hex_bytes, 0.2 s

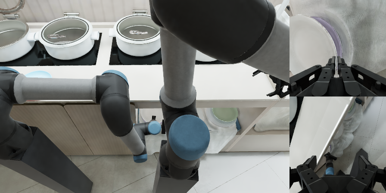R 460 557 473, -18 94 30, 48 35 -80, 85. L 58 1188 636, 0 84 54, -9 54 -84, 5. Camera 1323, 0 80 60, 100 0 0

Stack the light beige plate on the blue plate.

8008008008008008000058067FE7F7800800800FFA
